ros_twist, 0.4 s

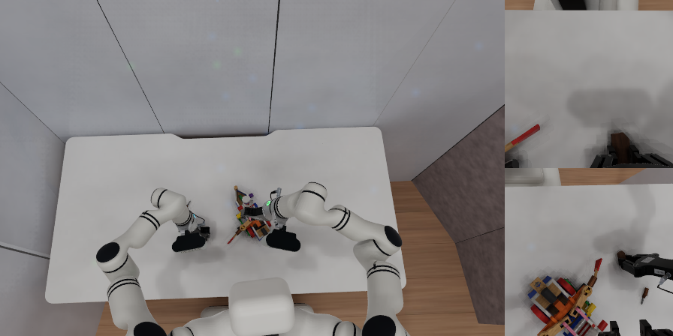R 332 24 203, 12 46 -88, 13 87 47, 28. L 303 188 18, -14 -18 -97, -12 98 -16, 20. Camera 68 22 1350, 34 -1 -94, -3 -100 0

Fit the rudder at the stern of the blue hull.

right_twist: {linear: {x: 0.008, y: 0.026, z: -0.053}, angular: {x: 0.00, y: 0.00, z: -0.01}}
right_gripper: {position: 0.016}
left_twist: {linear: {x: 0.000, y: -0.014, z: 0.058}, angular: {x: -0.06, y: 0.04, z: 0.32}}
left_gripper: {position: 0.003}
